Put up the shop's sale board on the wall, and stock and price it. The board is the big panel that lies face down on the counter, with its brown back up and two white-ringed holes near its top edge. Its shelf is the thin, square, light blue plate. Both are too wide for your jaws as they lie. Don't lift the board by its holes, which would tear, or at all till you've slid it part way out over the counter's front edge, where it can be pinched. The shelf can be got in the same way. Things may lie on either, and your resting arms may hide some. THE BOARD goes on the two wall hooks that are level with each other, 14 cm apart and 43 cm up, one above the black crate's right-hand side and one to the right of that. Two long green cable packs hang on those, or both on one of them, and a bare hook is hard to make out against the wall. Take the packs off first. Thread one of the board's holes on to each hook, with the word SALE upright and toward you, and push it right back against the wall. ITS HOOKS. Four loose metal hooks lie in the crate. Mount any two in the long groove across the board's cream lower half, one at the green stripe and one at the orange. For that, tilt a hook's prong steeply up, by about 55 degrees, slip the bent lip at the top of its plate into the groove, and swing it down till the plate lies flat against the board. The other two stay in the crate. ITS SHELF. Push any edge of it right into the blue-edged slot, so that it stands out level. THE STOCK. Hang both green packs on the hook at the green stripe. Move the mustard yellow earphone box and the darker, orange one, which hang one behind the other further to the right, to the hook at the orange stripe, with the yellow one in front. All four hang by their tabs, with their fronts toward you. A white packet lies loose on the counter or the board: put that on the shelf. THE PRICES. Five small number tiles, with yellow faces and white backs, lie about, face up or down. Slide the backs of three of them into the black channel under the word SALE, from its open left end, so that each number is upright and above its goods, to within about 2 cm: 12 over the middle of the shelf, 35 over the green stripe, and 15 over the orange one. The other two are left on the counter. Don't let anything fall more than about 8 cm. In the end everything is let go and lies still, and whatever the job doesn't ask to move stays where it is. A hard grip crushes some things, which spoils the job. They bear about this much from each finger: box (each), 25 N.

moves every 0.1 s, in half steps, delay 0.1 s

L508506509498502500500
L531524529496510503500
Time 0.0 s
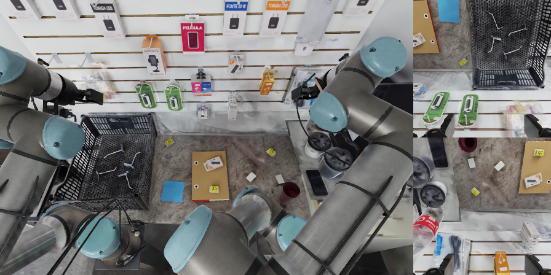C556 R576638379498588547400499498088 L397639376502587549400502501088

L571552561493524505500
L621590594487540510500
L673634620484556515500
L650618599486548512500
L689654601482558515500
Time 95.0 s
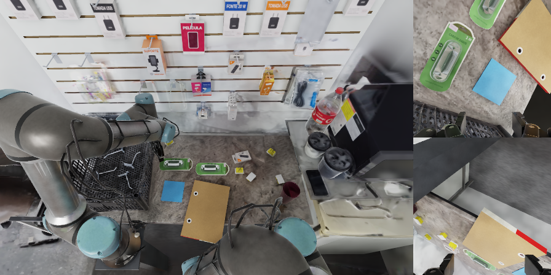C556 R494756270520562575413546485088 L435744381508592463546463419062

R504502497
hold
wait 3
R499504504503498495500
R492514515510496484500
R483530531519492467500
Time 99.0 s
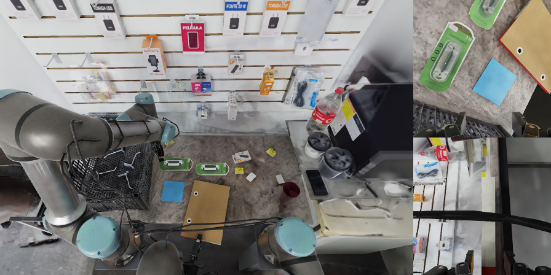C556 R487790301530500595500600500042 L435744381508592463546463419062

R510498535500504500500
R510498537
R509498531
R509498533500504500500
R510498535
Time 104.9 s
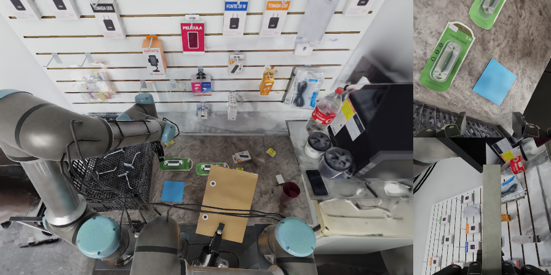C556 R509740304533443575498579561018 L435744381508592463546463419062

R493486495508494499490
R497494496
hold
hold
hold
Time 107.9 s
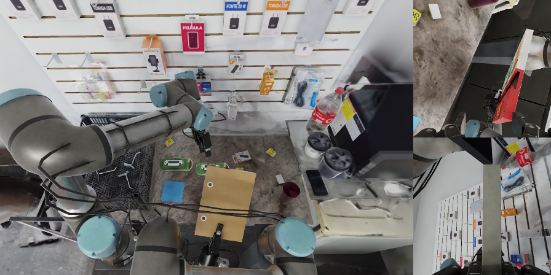C556 R508738303531440574497577564018 L493700361524574438537434435062

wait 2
L520502497500508498500
L570502485493526495500
L636506464485550492500
L693512438476570488500
L716516418471576486500
L691518418474568488500
L637516435480548491500
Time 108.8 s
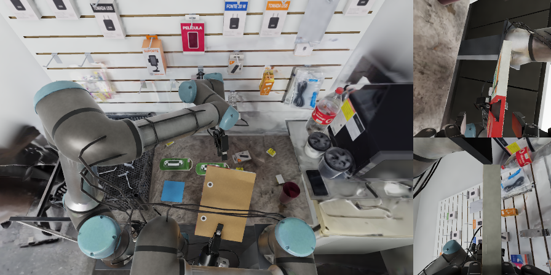C556 R508738303531440574497577564018 L513700355510568428517427433062

L584512458489530494500
L545508477493516497500
L520506489496506499500
L509504494
L504504497
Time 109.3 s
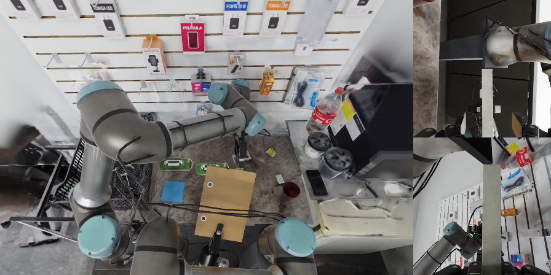C556 R508738303531440574497577564018 L526702349500564423504423437062

L502502498
hold
hold
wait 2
L499508492502500500478
L499516482502500500478
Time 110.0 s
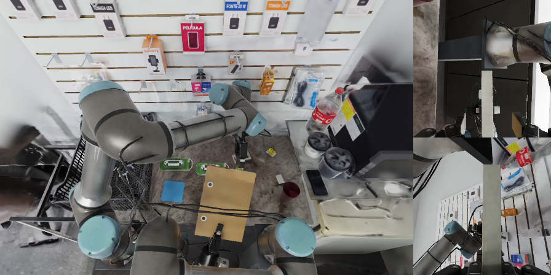C556 R508738303531440574497577564018 L526702349500563422504422437062

L499516482502500500478
L500518476
L499520472500500500492
L500518474
L500520474
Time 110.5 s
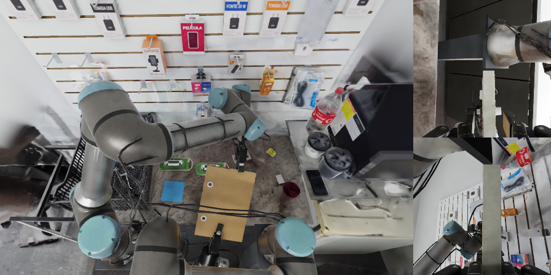C556 R508738303531440574497577564018 L526706345500563422504423437040

L500520474
L500518474
L500518474
L500516476
L498516478
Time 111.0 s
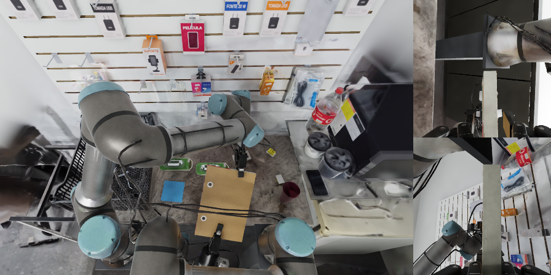C556 R508738303531440574497577564018 L526708342500563422504422437041

L499514480
L499512484
L500510486
L500508486
L500508486
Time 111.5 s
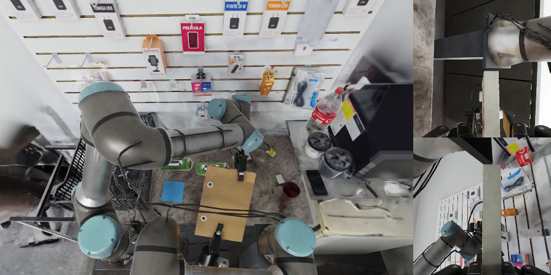C556 R508738303531440574497577564018 L526711339500563422504422437041

L500508488
L500506488
L500506490
L500506490
L501504492
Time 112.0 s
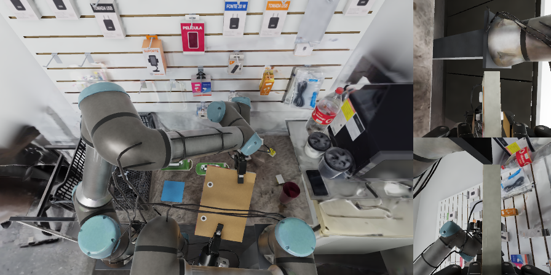C556 R508738303531440574497577564018 L526712337500563422504422437041

L501502494
L501502494
L499502494
L499502494
L499502494
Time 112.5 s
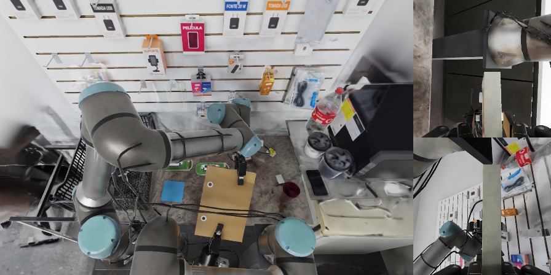C556 R508738303531440574497577564018 L526713336500563422504422437041

L499502494
L501504494
L501502496
L501502496
L499502496
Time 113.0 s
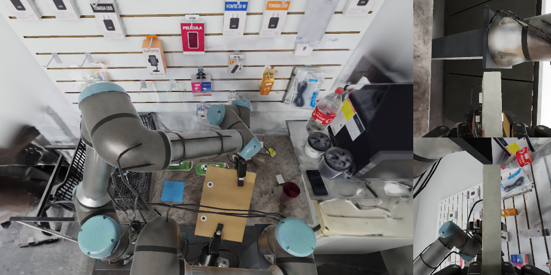C556 R508738303531440574497577564018 L526714335500563422504422437041

L499504494
L499504494
L499502496
hold
L500498500500500500460
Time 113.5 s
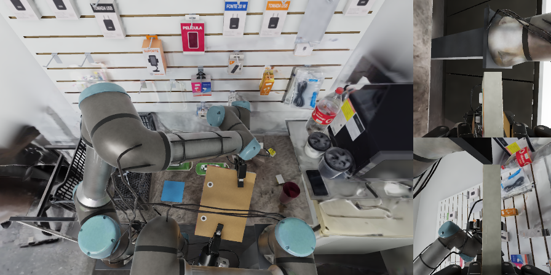C556 R508738303531440574497577564018 L526715334500563422504422437041

L500498500500500500460
L500498500500500500460
hold
L500498500500500500474
L500498500500500500483
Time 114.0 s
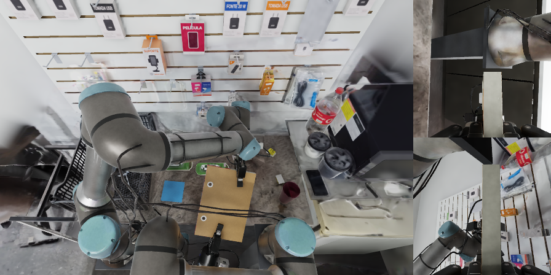C556 R508738303531440574497577564018 L526715334500563422504422437017

L500498500500500500483
L500498500500500500483
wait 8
R500500502500500500535
R500500502500500500535
R500500500500500500535
R500500500500500500535
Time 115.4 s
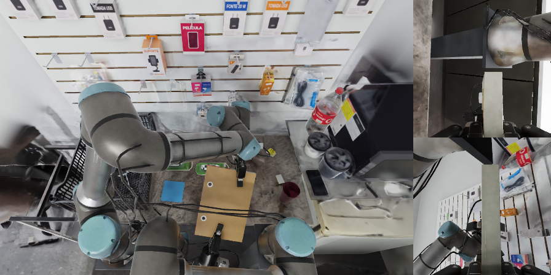C556 R508738303531440574497577564022 L526714334500563422504422437017

R500500500500500500526
R500500500500500500511
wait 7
R497506494 L499496508
R494510487 L500490514
R491514483 L501486520
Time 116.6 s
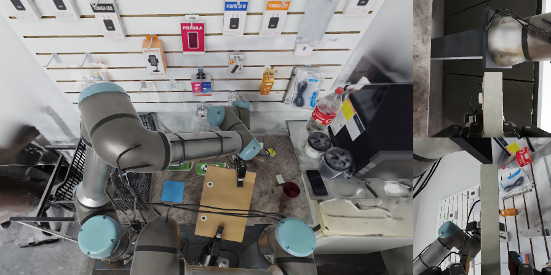C556 R508738303531440574497577564052 L526714334500563422504422437017

R491514479 L502484522
R493516479 L502484522
R493514481 L501484520
R493514481 L501484520
R493514483 L501484518
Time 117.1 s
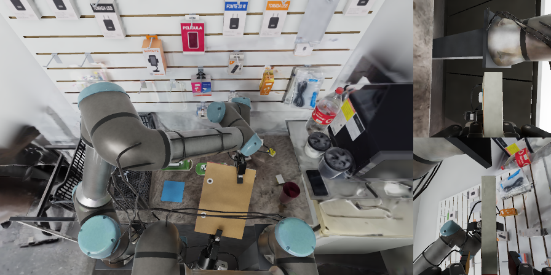C556 R507740301531440574497577564052 L526712337500563422504422437017

R493512485 L503486518
R493512485 L503488516
R496510487 L502488514
R496510488 L502490514
R496508488 L502490512
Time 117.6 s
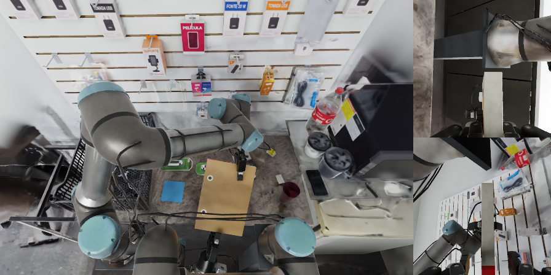C556 R506742299531440574497577564052 L526710339500563422504422437017

R496508490 L502492512
R496508490 L502492510
R497506492 L502494510
R497506492 L502494510
R497506492 L501494508
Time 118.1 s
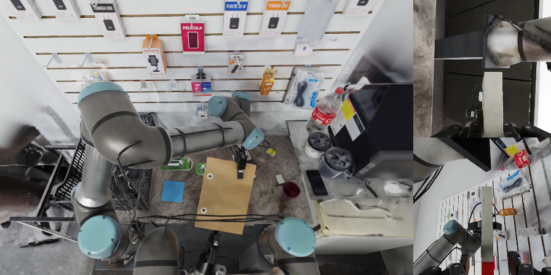C556 R505743297531440574497577564052 L526709341500563422504422437017

R497506492 L501494508
R499506492 L501494508
R499506492 L501494508
R499506492 L501494508
R499504492 L501494508
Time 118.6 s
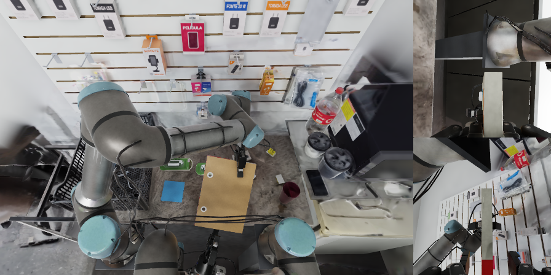C556 R505744296531440574497577564052 L526708342500563422504422437017

R497504492 L501494508
R497504494 L501494508
R497504494 L501496508
R499502496 L501496506
L501498504
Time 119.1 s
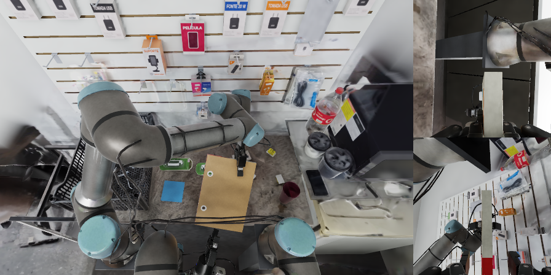C556 R505744295531440574497577564052 L526707343500563422504422437017

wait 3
L499498504
L493498507503494504490
L484498515503488508490
L474498525506478513490
L461496535507466519490
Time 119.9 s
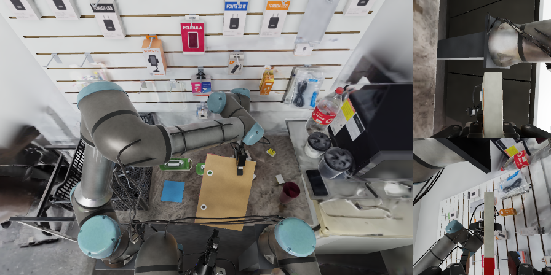C556 R505744295531440574497577564052 L525707344501563423506423437017

L449494545508456525490
L437494551509446531490
L426494557510438535490
L417494560510430537490
L409494563508424539490
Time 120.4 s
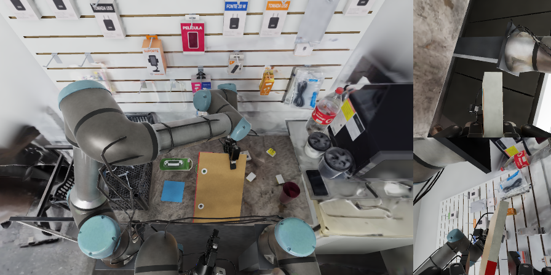C556 R505744295531440574497577564052 L517707352511568427535429439017

L401494565507418541490
L395494564505414542490
L390494560503410542490
L388494557500408540490
L387494553500406538490
